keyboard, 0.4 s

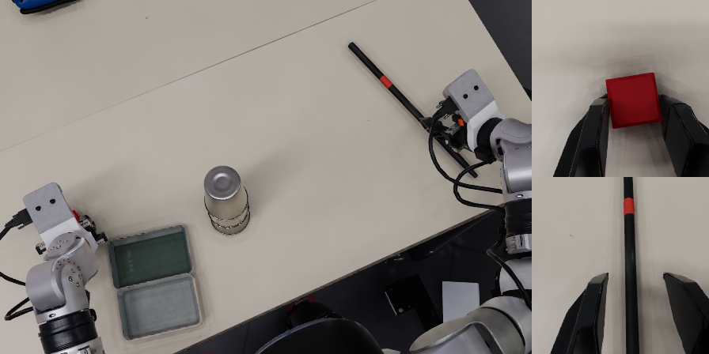R 258 888 370, -48 67 57, 78 2 63, 40. L -289 924 201, -27 83 49, 87 0 49, 33. Camera 939, 0 96 29, 100 0 0

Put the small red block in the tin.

R> x1 L> d2 r16 s3 e2 x33
